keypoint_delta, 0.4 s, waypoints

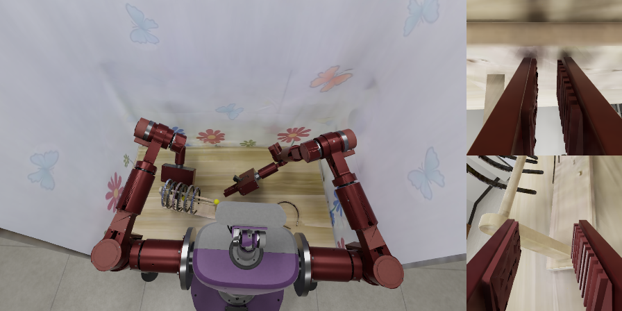R -19 1112 422, -85 41 -33, 6 70 71, 27. L -277 1201 433, -14 69 -71, 98 -1 -19, 9. Camera 1231, 1 87 49, 100 -1 0

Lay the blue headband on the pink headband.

R454521512484463520471442525 L501502500494501502503501501
